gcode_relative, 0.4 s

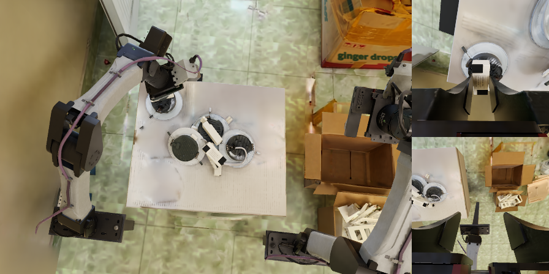R 280 -360 320, 49 -2 -87, -2 -100 1, 87. L 410 142 60, 10 -32 -94, -94 -35 2, 30. Camera 31 -28 1037, 25 3 -97, 11 -99 0

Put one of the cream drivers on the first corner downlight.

T2 G91 G1 X8.0 Y-0.5 Z-7.0 A-0.3 B-0.7 C0.1 S0.0
